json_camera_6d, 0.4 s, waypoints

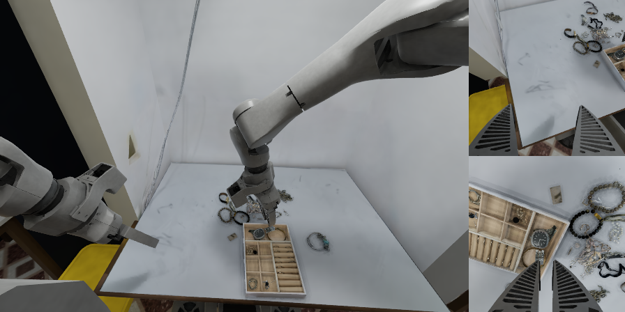R 115 214 634, 24 78 58, -36 -49 80, 23. L -256 200 483, 13 57 81, 93 21 -30, 119. Base. Camera 577, 2 -85 -53
{"right": {"position": [0.115, 0.214, 0.634], "rotation": [-0.903, 0.399, -0.160, -0.357, -0.488, 0.797], "gripper": 0.023}, "left": {"position": [-0.256, 0.200, 0.483], "rotation": [0.340, -0.795, 0.503, 0.931, 0.209, -0.298], "gripper": 0.119}, "base": [0.000, 0.000, 0.000]}

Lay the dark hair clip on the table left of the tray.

{"right": {"position": [0.143, 0.183, 0.680], "rotation": [-0.660, 0.524, -0.538, -0.739, -0.328, 0.588], "gripper": 0.024}, "left": {"position": [-0.256, 0.200, 0.483], "rotation": [0.339, -0.794, 0.504, 0.931, 0.209, -0.298], "gripper": 0.119}, "base": [0.000, 0.000, 0.000]}
